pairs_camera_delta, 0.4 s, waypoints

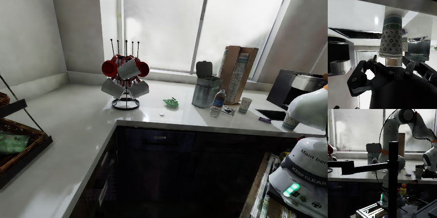R 836 18 798, -26 -17 95, -96 -4 -27, 89. Camera 392, 11 -90 -42

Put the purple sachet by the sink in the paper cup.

position x=-26 y=-85 z=-14 rotation rx=-15.7 ry=+3.7 rz=-6.6 grip=-25
